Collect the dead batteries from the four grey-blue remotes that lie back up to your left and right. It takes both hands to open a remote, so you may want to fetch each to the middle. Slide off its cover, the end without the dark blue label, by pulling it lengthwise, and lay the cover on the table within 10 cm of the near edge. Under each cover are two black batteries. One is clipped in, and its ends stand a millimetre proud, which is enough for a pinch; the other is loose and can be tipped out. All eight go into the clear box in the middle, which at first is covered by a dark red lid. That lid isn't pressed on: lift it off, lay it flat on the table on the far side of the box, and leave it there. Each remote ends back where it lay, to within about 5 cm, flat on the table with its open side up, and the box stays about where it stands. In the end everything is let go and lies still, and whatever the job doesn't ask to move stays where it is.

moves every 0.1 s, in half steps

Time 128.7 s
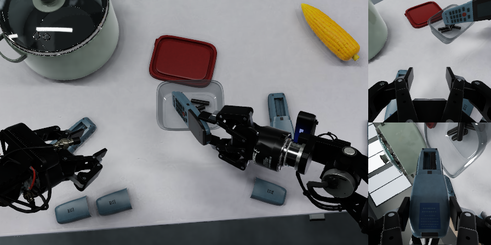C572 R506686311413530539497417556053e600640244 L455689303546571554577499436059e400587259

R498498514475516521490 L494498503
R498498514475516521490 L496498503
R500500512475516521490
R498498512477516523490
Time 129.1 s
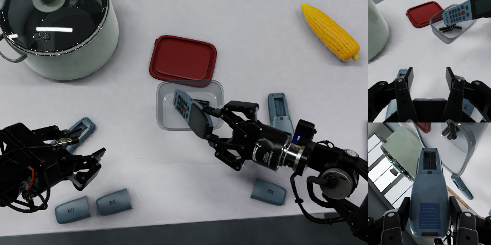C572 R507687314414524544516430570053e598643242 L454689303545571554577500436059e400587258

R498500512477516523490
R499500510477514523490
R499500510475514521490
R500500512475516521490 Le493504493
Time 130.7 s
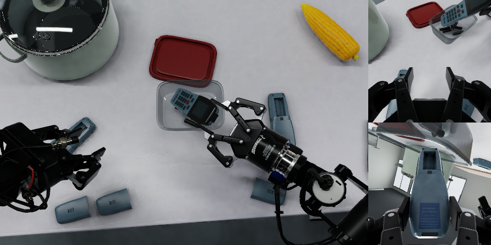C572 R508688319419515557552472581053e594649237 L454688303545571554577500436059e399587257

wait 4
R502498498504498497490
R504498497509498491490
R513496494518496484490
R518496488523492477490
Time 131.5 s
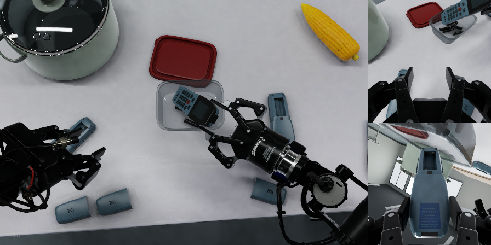C572 R509687317419516556547460579053e595648237 L454688303545571554577500436059e399587257

R522496487525492475490
R524494489527492475490
R524494487527492475490
R522494487527492475490
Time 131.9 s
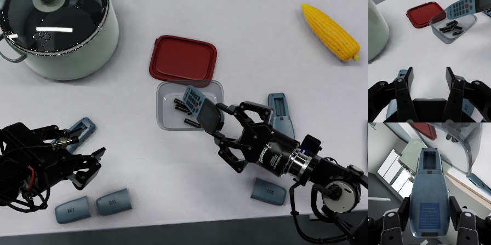C572 R512685315419519555533438571053e600644236 L454688303545571554577500436059e399587257

R522494487528492473490
R524496487528494473490
R526496487526494473490
R528498485524492473490
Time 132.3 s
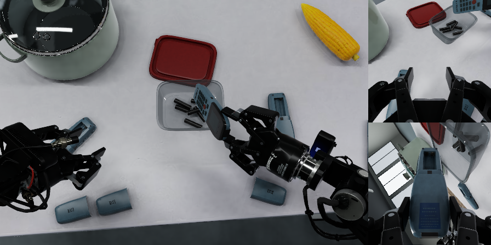C572 R516684312420524555516420558053e605640234 L454688303545571554577500436059e399587257

R538498489524494471490
R549500492522496469490
R555500493518496466490
R559502493516498466490
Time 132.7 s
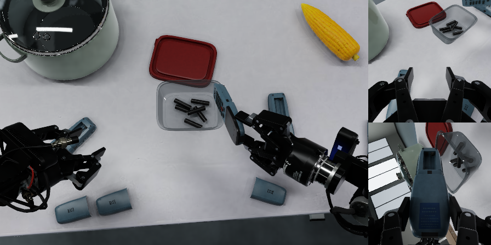C572 R525683311424532556495411545053e611634232 L454688303545571554577500436059e399587257

R559500493518498466490
R560502491518496466490
R560502491518496466490
R559502493519498464490
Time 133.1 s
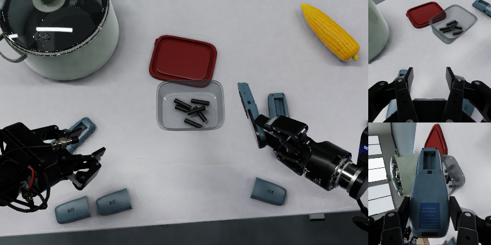C572 R535683309432542560472409531053e616626229 L454688303545571554577500436059e399587257

R560502491517498464490
R558502491516498466490
R559504493516498466490
R558506491516498466490
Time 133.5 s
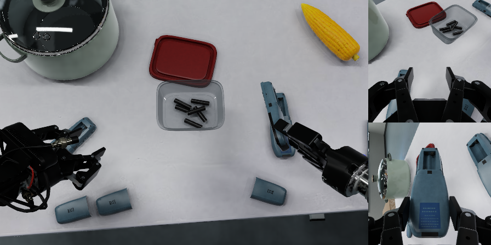C572 R546683308441549565450415519053e619619226 L454688303545571554577500436059e399587257

R555516495515498464490
R553524497511500463490
R551528498511500463490
R546530500511500463490
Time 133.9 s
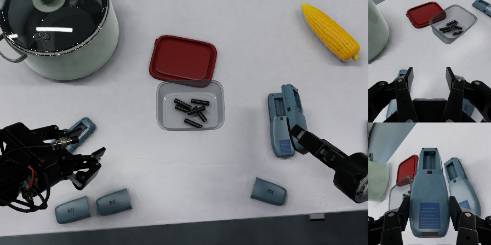C572 R556688308455557569429430511053e620615225 L454688303545571554577500436059e399587257

R546532500509500463490
R544528502511500463490
R544528502511500463490
R540530499511500465490
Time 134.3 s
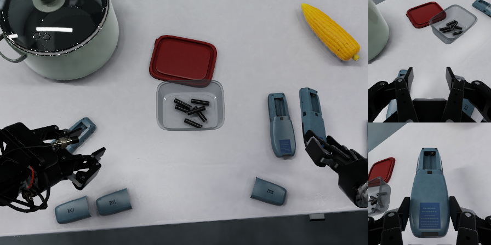C572 R566694308472561574413452506053e620616226 L454688303545571554577500436059e399587257

R540530501511500465490
R542532499509502465490
R542532501509502465490
R540532501511500465490
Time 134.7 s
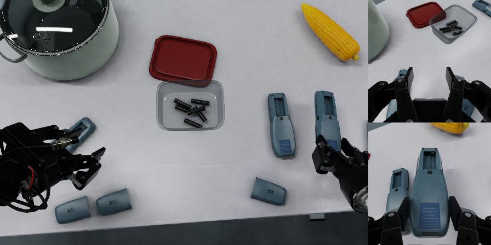C572 R575700308489561579403476504053e619620227 L454688303545571554577500436059e399587257

R528538502508500467490
R518542500506500472490
R508536501505500480490
R504522501501500490490
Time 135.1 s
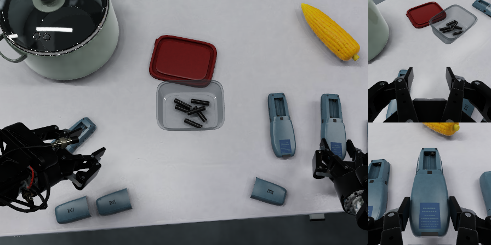C572 R579707308499558581400494504053e616626229 L454688303545571554577500436059e399587257

R500518500501500494490
R504518501501500494490e491524489
R502520498501500494490e492524485
R503524492
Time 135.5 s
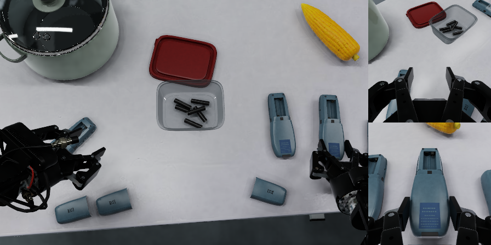C572 R579710309501557582400497503053e614630228 L454688303545571554577500436059e399587257

R502520496499500496490
R504516501
R504516499501500496490
R502510498e494518485
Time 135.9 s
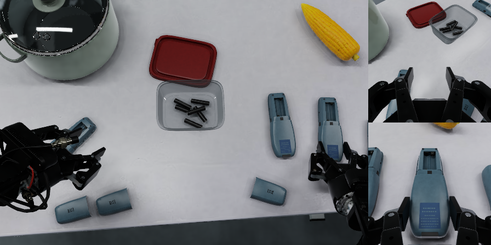C572 R579713309502557582400500503053e613632228 L454688303545571554577500436059e399587257

R500506498e496514485
R501508494
R502506496
R502502498
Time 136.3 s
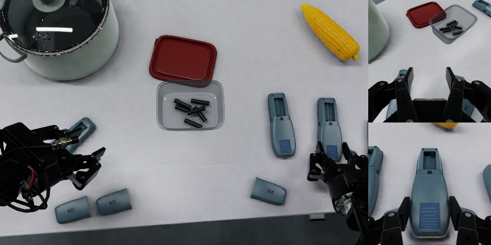C572 R579714309502557582400500503053e612633226 L454688303545571554577500436059e399587257

hold
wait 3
R502502498500500500524
R502500498500500500524
R501492496500500498520
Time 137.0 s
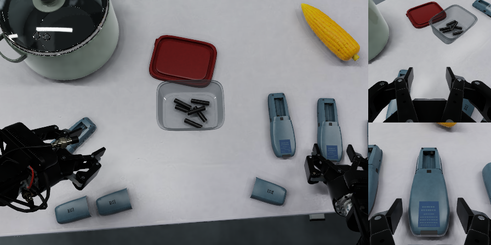C572 R580714308503557582400500503073e613633226 L454688303545571554577500436059e399587257

R501484496
R502466486
R505450478e522472469
R518438468e530456457
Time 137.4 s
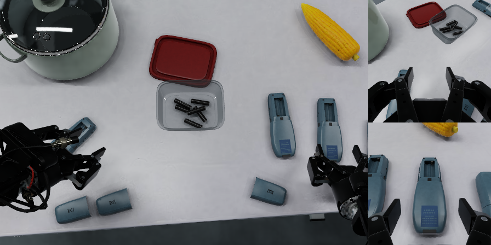C572 R580705306502557582400500503075e616628223 L454688303545571554577500436059e399587257

R532440452
R551454450498504500500
R558468455
R553478460
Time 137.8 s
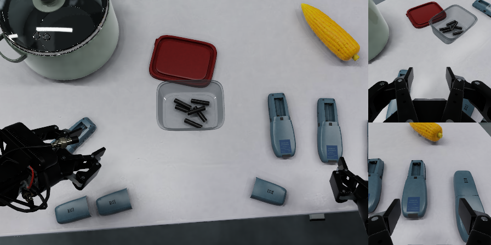C572 R588697296503557582400499505075e621617216 L454688303545571554577500436059e399587257

R553496460
R553508460500502498500e504478466
R551516460e502486466
R533516466
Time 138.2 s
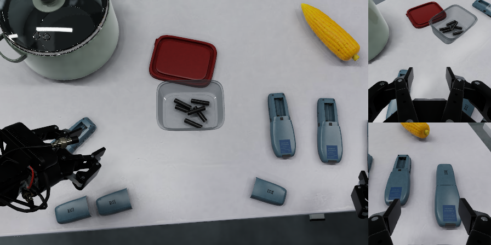C572 R597698289504557582400500505075e622611211 L454688303545571554577500436059e399587257

R525516477498502498500
R522514485
R518516484
R514512488500502502500e497508477
